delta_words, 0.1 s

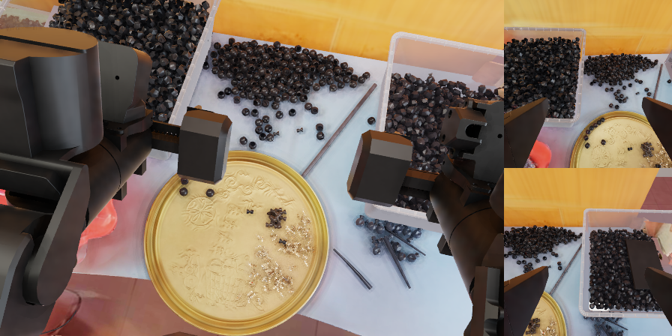R 192 372 156, 16 64 75, 98 0 -21, 86. L -103 373 207, 16 65 74, 98 1 -21, 86. Camera 657, 0 94 34, 100 0 0

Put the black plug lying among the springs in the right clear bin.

R left 4 down 2 near 2 tipnear 2 ccw 1 close 40 L left 4 up 2 away 1 ccw 1
